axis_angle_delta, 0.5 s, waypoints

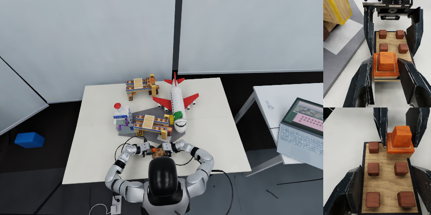R 255 16 24, -6 88 -48, 100 8 3, 63. L 267 52 47, 7 -86 -50, -100 -8 -1, 31. Camera -83 6 1153, 52 -3 -85, -9 -100 -2

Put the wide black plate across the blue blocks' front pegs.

right position: -0.7 -0.9 -1.7; rotation: -0.75 0.62 -0.21 5.0; gripper: 5.1
left position: -0.1 0.2 -0.1; rotation: 1.00 -0.02 0.03 1.2; gripper: 1.9
